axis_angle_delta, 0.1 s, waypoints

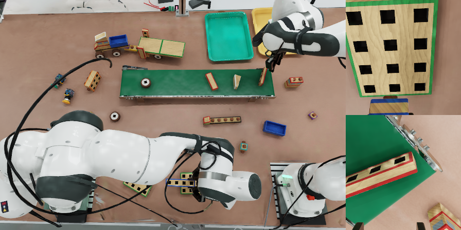R 492 -429 175, -20 -23 -95, 73 -68 1, 48. L -25 -35 94, 1 48 -88, -100 3 0, 31. Camera -22 4 1024, 31 4 -95, 1 -100 -4

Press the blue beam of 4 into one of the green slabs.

right position: -0.2 0.4 0.3; rotation: 0.63 0.53 0.57 1.1; gripper: 4.8
left position: -0.3 0.1 -0.5; rotation: 0.79 0.04 0.62 1.9; gripper: 0.0
